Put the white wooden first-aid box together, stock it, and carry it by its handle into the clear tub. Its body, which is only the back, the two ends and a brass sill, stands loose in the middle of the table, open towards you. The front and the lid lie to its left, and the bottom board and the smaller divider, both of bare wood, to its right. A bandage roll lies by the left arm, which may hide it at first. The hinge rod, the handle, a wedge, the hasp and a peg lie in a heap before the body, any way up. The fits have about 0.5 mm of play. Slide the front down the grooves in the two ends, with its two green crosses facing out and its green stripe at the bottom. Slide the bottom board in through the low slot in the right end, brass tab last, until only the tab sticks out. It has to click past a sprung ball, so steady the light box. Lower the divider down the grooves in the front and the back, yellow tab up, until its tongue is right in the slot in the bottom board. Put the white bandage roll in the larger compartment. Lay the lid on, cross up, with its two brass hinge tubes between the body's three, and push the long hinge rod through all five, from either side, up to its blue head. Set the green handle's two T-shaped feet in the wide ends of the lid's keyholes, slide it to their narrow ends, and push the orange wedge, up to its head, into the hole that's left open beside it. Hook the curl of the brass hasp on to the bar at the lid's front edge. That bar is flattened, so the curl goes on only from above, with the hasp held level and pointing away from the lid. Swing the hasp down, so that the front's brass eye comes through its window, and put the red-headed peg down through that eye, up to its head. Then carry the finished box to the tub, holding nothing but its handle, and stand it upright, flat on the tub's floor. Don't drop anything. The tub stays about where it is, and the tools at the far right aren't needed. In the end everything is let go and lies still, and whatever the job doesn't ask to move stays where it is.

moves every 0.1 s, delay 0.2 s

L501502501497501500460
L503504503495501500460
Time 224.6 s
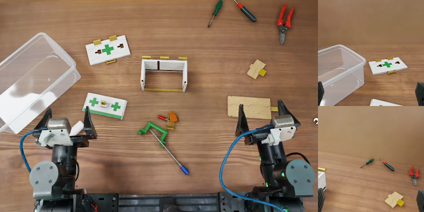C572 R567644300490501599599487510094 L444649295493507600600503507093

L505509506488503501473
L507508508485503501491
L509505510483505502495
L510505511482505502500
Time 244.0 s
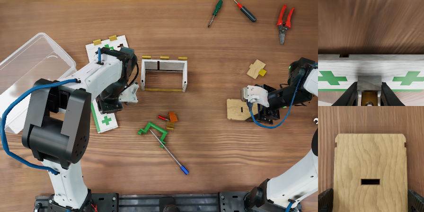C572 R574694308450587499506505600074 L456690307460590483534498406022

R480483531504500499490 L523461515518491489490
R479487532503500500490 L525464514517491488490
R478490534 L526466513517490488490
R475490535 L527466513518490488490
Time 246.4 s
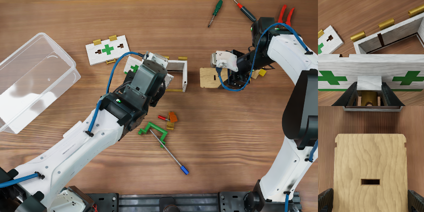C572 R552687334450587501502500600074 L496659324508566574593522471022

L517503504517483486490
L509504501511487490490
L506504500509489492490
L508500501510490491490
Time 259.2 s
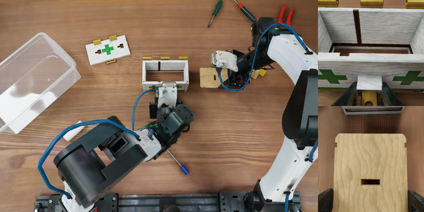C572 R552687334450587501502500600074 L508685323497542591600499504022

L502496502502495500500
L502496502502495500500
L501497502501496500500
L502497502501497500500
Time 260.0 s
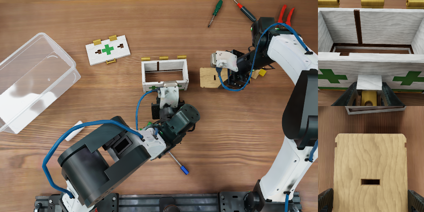C572 R552687334450587501502500600074 L508685323491542590600500510022

L501497501
L501497501
L501497501
L501497501
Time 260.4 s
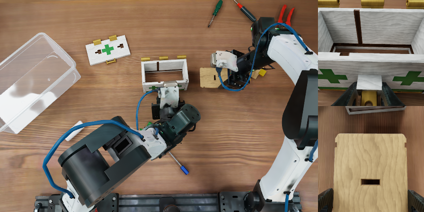C572 R552687334450587501502500600074 L508685323491542590599500510022

L501497501
L501497501
L501497501
L501497501
L501497501
R496504503500498499490 L501498501501500500523
R492508506500496499490 L501498501501500500523
R486513510500493499490 L501497499501500500512
R481520511499490499490 L502496497
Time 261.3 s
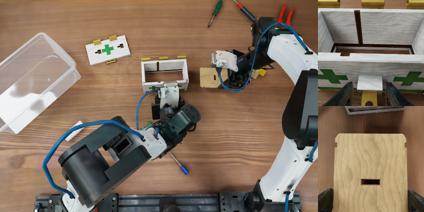C572 R551687335450587501501499600074 L508685323490542590599500511044

R481519507498491499490 L503493492
R483515504499493499490 L502491488
R487509500499496499490 L503487487
R489506500 L501483488501500496500
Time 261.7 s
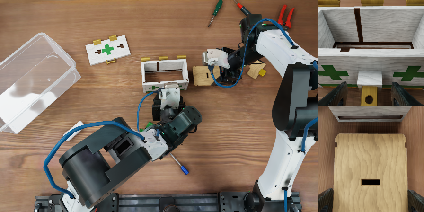C572 R545691337450587497493500600074 L509686321489542590599504510044

R492506500 L496482493501502496500
R494506500 L492484497500504497500
R497506501 L487483501497511500500
R498506500 L487481504495518503500
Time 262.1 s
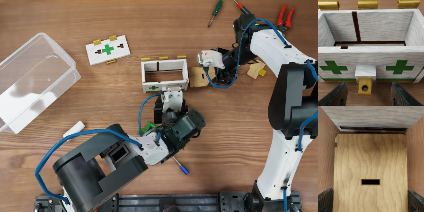C572 R543691337450587495490500599074 L510682319491542590600502509044

R499506501 L485474507494522504500
R499506501 L488471506493527506500
R499506501 L490469504492530507495
R499506500 L492468502492531507495
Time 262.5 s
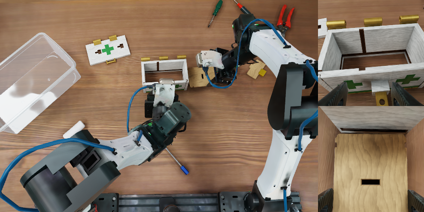C572 R542692337450587495490500600074 L504673322503546589600505494044

R499504500 L495465501492533506495
R500502501 L499459503494533504495
L503450507496534502495
L504447508498534501495
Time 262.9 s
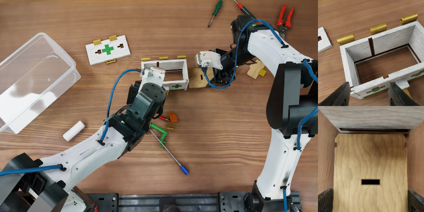C572 R542693337451587494490501600074 L496666324517559579595512470037

L503451507498534500495
L502454505499534500495
L502459504499534500495
L501465505499534500495
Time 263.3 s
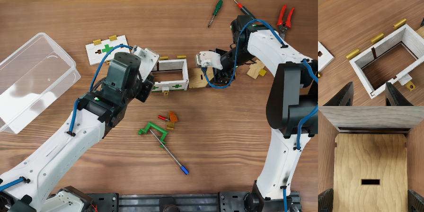C572 R542693337451587494491501600074 L493654327533568565583512446030

L500479506498534500495
L499490506498534500495
L499502506499534500495
L498511506500533500495
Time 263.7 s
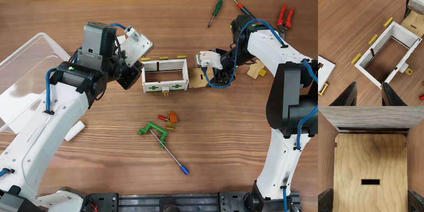C572 R542693337451587494491501600074 L489648330545576547565508424023

L497521505500530499495
L497527506501528498495
L498523505502523497495
L499524505502520497495
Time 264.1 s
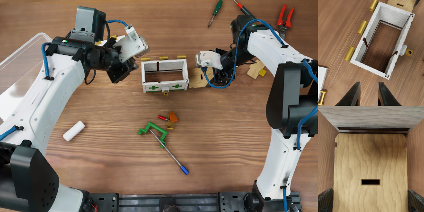C572 R542693337451587494491501600074 L486658331552581528542504409016

L498526505502518497495
L497531505501517497495
L498520503501512496495
L499520503502510495495
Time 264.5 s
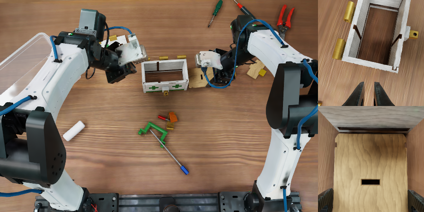C572 R542693337451587494491501600074 L485670333553583516525502403006

L499522504502509495500
L499529505501509495500
L499523503500507495500
L502517503501507495509
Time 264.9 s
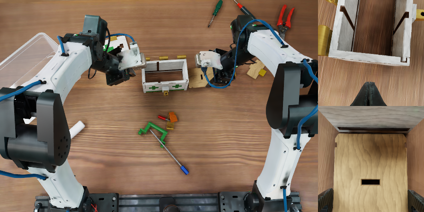C572 R542693337451587494491501600074 L483681333553584510516501401000

L505512505502506494500
L506513505502505494500
L507511504501504494500
L507505503501503494500
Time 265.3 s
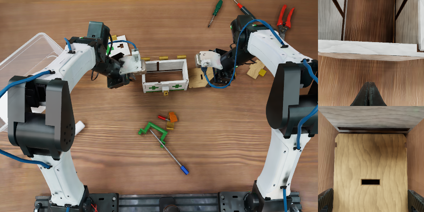C572 R542693337451587494491501600074 L483689333553585506511500401000

L509501503502502494500
L511499504502502494500
L512500503501502494500
L514502501501502494500
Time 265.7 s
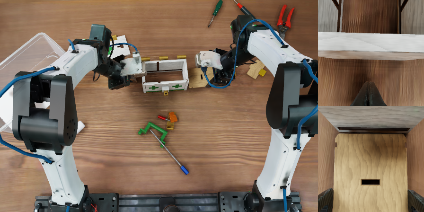C572 R542693337451587494491501600074 L483691334553585506510501400000

L513500502501501494500
L513498500500501494500
L513499499499500494500
L512499499499500494500
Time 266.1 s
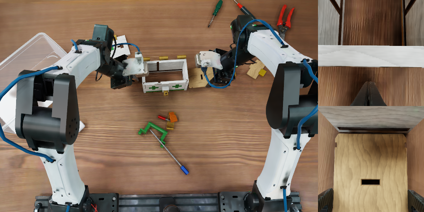C572 R542693337451587494491501600074 L485692335553584506508502400000

L510499499499500494500
L508498499499500494500
L507498499499500494500
L507497499499500494500
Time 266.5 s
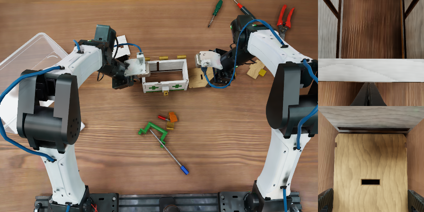C572 R542693337451587494491501600074 L486693335553584506508502400000

L507497499499500494500
L507498499499500495500
L505498499499499496500
L503499499
L501500498
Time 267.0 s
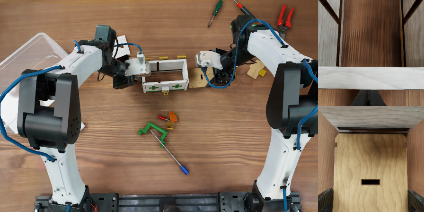C572 R542693337451587494491501600074 L488692335557582506508501400000

L500501498
L499501498
L499501498
L499502498
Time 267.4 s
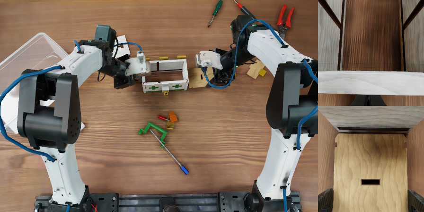C572 R542693337451587494491501600074 L488692335558581506509501400000

L499502498
L499501498
L499501498
hold
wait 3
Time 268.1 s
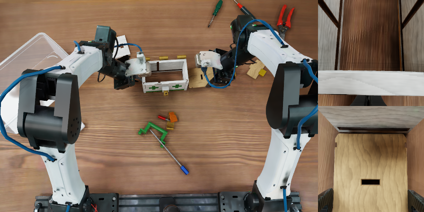C572 R542693337451587494491501600074 L488692334558581505509500400000

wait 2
R498501500
R497501501500500499490
R497501500
R497501500500500498490
R497501500
R498501500
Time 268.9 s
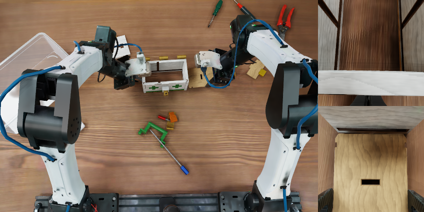C572 R542693337451587495490500600074 L488692334558581505509500400000

R497501500
R496501499
R494501499
R493500499
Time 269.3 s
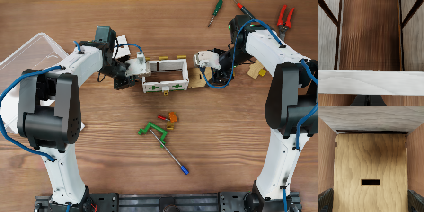C572 R541693337452588495490500599074 L488692334558582505509500400000

R493500498
R493500498
R492500498
R492500498
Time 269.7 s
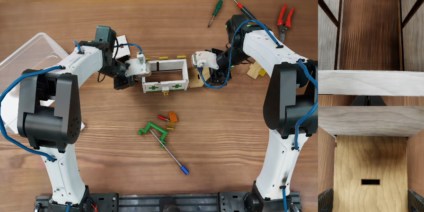C572 R539694338453588495490500599074 L488692334558582505509500400000

R494500498
R496500498
R497500498
R497500498
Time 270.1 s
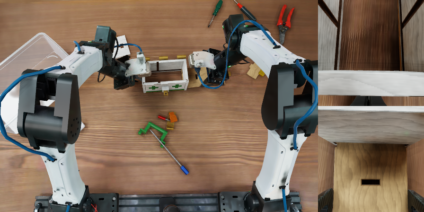C572 R538694337453588495490500599074 L488692334558582505509500400000

R497500498
R497500498
R497500498
R497500498
R498500498
R498500498
R499500498
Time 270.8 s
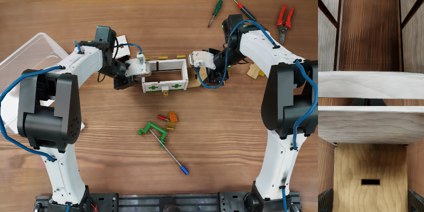C572 R537694338453588495490500600074 L488692334558582505509500400000

R499500498
R499500498
R499500498
R500500498
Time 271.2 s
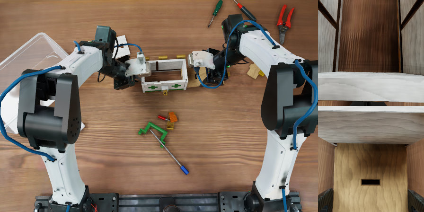C572 R537694338453588495491501600074 L488693334557582505509500400000

R500500498
R500500498
R500500498
hold
R500500498500500500521
R500500498500500500521
R500499498499500500518
R503497503
R506496505
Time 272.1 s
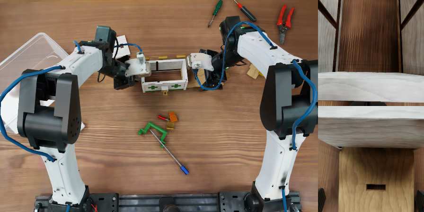C572 R535695336453588493490502599092 L488693334557582505509500400000

R505496506
R504494505
R504492505
R508487506
R512483507502501499500
R524482509504501497500
R534484510504500494500
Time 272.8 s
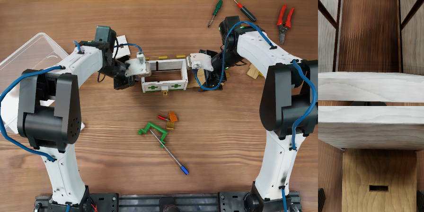C572 R537693335453588492491504599092 L488693334557582505509500400000

R543485511505499492500
R547487513506498491500
R537491510506498492500
R536494508505497492500
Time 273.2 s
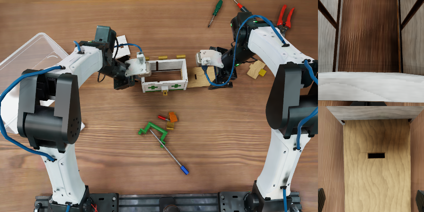C572 R548691337458591493493505600092 L488692334557582505509500400000

R535495507504497492500
R531494507504497493500
R526502507504497494495
R519509504503497495495
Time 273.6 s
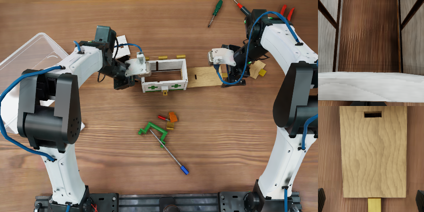C572 R558691339464593496494502600092 L488692334557582505509500400000

R513509503502497496495
R508513501501498497495
R503516499499498498495
R501518496498498499495
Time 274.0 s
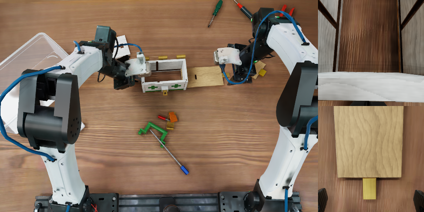C572 R561691341467595498492499600086 L488692334557582505509501400000

R500519494497498499495
R500519493497498499495
R499519493496498499495
R500518493496498499495
